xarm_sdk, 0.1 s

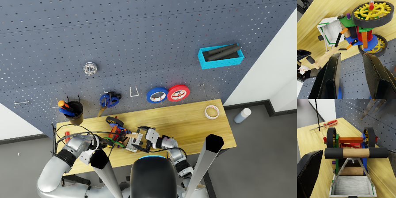R 280 53 156, 36 91 -21, 93 -37 -2, 81. L 242 199 209, 22 -29 -93, 57 81 -12, 28. Camera 6 17 1128, 43 -3 -90, -4 -100 1
right.set_servo_cartesian([279.6, 52.6, 156.2, -173.7, -77.8, 62.2])
right.set_gripper_position(843)
left.set_servo_cartesian([241.5, 198.7, 208.7, -172.9, 20.0, 147.3])
left.set_gripper_position(286)

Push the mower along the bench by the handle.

right.set_servo_cartesian([280.4, 53.7, 159.8, -176.8, -78.3, 65.3])
right.set_gripper_position(850)
left.set_servo_cartesian([241.5, 198.7, 208.7, -172.8, 20.0, 147.3])
